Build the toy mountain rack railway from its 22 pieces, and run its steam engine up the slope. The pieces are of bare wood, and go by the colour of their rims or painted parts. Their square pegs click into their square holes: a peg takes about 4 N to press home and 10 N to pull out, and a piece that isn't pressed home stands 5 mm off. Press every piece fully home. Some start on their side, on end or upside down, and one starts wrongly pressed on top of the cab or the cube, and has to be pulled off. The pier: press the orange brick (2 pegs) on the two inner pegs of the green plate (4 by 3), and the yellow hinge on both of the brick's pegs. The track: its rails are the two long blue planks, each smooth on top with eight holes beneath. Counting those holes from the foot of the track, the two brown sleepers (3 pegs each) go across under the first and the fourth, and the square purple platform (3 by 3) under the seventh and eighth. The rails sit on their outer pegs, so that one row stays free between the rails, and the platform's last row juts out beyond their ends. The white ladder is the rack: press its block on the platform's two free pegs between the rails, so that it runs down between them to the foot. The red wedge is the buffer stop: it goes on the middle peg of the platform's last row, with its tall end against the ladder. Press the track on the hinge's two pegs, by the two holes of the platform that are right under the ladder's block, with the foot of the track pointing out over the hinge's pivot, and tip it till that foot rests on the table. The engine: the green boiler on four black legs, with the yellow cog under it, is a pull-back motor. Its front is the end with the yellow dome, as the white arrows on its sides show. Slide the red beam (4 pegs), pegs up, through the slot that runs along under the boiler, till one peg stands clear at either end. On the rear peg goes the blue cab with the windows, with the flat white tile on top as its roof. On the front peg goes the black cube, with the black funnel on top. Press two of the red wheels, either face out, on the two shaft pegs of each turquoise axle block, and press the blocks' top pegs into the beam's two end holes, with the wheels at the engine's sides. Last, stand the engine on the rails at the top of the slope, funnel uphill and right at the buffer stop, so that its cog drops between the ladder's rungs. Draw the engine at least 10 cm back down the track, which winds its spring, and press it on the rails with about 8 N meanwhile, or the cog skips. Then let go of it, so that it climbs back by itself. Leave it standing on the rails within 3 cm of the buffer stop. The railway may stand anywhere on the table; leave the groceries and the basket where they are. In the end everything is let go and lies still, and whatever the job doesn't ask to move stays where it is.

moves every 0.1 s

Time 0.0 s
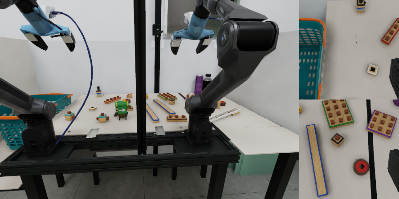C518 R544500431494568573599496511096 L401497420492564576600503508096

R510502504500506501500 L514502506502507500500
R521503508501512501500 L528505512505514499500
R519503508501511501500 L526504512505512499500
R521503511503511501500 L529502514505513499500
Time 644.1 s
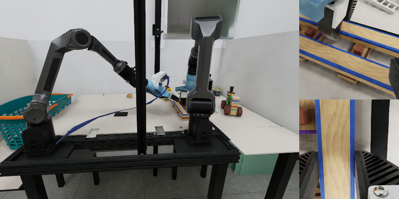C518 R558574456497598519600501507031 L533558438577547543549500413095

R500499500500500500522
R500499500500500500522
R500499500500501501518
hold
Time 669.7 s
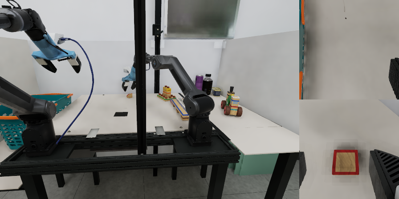C518 R462564508463587533569502573059 L404521422500573569600500500095

R500502499 L500505497
R500502499 L500504497
R500502499 L500503498
L500502499
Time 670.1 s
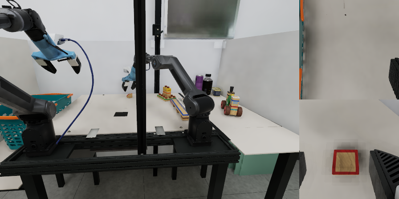C518 R462564508463587533569502573059 L404522422500574567600500500095

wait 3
R503507502
R505513504499501499500
R505512504
R505514505
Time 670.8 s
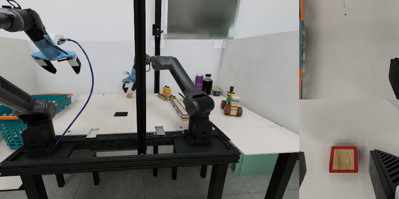C518 R463567508464588532569502573059 L404522422500574567600499500095

R503513505
R502512506
R502508505
R501507504
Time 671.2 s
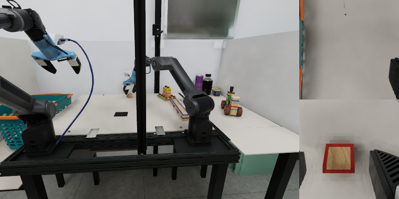C518 R464571508465588532569501572059 L404522422500574567600499500095

R501508504
R500508504
R500509503
R500509503
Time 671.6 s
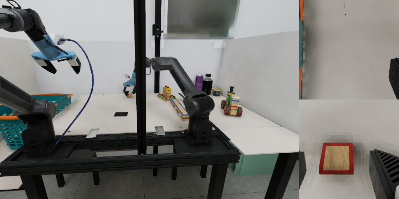C518 R464573509465588532569501572059 L404522422500574567600499500095

R500506503
R500503503
R500501503
R500500503
R499500502
R499500502
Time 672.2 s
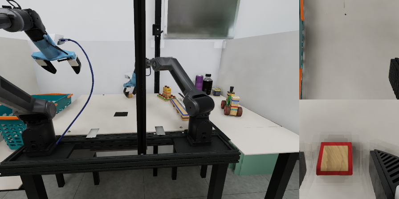C518 R464574509465588533569501572059 L404522421500574567600499500095

R499500502
hold
hold
R500500500500501501460
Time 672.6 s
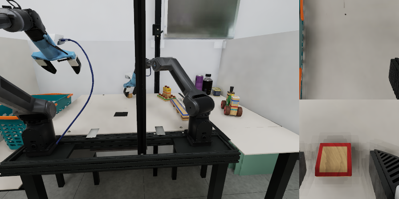C518 R464575509464587533569501572053 L404522421500574567600499500095

R500499501501500501460
R500499500500500500460
R500497500500500500470
R500497500500500500470
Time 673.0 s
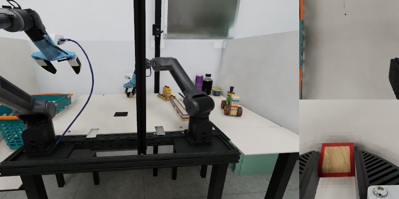C518 R464575509464587533569501572031 L404522421500574567600499500095

R500497500500500500470
R500497500
R500498500
hold
hold
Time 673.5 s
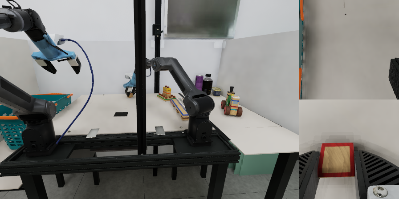C518 R464575509464587533569502572031 L404522421500574567600499500095

hold
R505484497501501500490
R509469493
R522460484501504501490
R533458478501506501490
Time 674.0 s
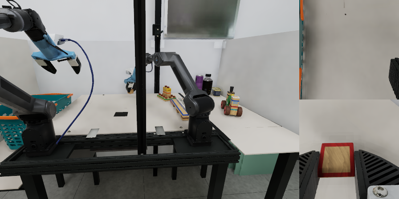C518 R468565506464587534571502571031 L404522421500574567600499500095

R537468476500507500490
R536477478501507500490
R532484480500506500490
R533488480501506500490
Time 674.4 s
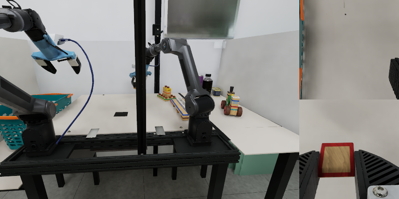C518 R479555498466587536575502566031 L404522421500574567600499500095

R534489479501507500490
R533490480501507500490
R534491480501507500490
R536492480501507500490
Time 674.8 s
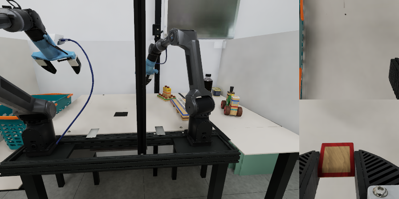C518 R490551490469587538580503560031 L404522421500574567600499500095

R536494480501507500490
R537495481502508500490
R538497482502509500490
R537498483502509500490
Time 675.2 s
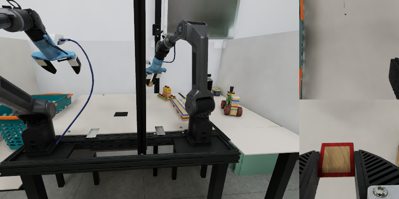C518 R503548483472587541585503552031 L404522421500574567600499500095

R539500485502511500490
R541503487503511500490
R541504489503512500490
R542507494502512499490
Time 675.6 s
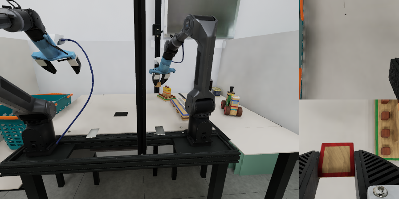C518 R516548478477586546591502541031 L404522421500574567600499500095

R543509498502513499490
R542510500502513499490
R542514504501513500490
R540518508501513500490
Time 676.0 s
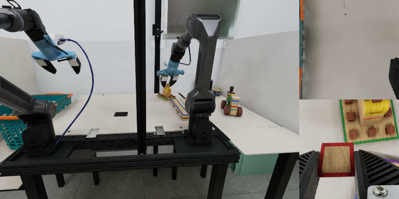C518 R530550479485585550596501527031 L404522421500574567600499500095

R538520510500513500490
R533526511499512499490
R528530510497510499490
R523529509497508499490
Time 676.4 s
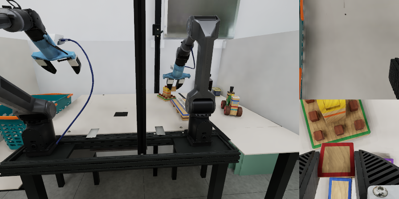C518 R540557482492586550599501514031 L404522421500574567600499500095

R518526507498506500490
R513519505499504500490
R510517501499502499490
R507517497
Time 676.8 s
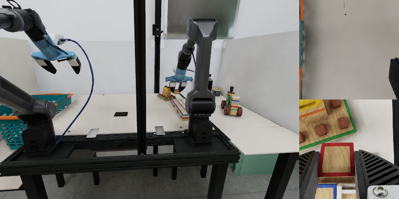C518 R544561484495587550600501509031 L404522421500574567600499500095

R505517495498501500490
R504517495
R504516495
R504515495498500499490
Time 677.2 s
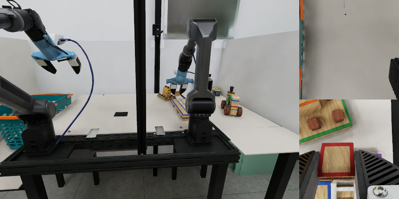C518 R546564483495587549600501508031 L404522421500574567600499500095

R504515495
R503513496
R502511497
R501508498
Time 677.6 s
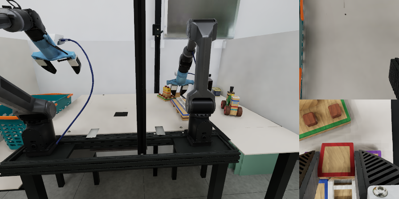C518 R546566482495588548600501507031 L404522421500574567600499500095

R501507498
R501508498
R501508498
R501506498
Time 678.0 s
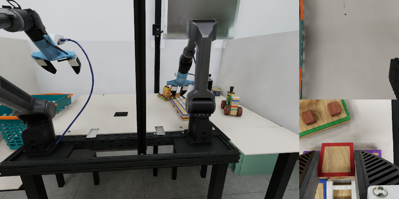C518 R547567482495588548600501508031 L404522421500574567600499500095

R500504499
hold
hold
hold
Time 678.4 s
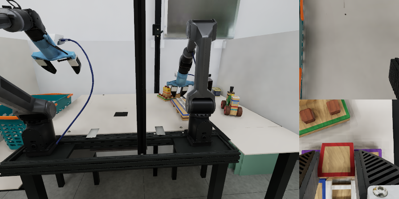C518 R547568482496588548600501508031 L404522421500574567600499500095

hold
R501500497
R502499494
R502499494
R503497497
R502497499500501501490
